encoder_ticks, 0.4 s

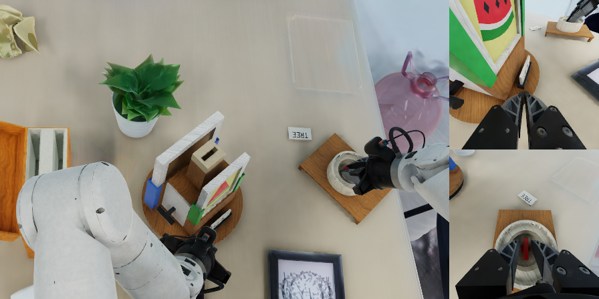R joints -167 47 106 -61 103 -3 32, 536 -363 41, 43 35 -83, 64 -77 0, 19. L joints 168 85 -116 -113 -125 -34 35, 384 -22 31, 58 -41 -70, -58 -82 0, 0. Camera 11 193 1170, 45 -21 -87, -9 -98 19
142,2581,3257,1351,3215,2013,2411,19,3959,3014,732,762,629,1660,2449,0

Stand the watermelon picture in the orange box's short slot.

142,2581,3257,1351,3215,2013,2411,20,3951,3056,738,773,568,1644,2434,0
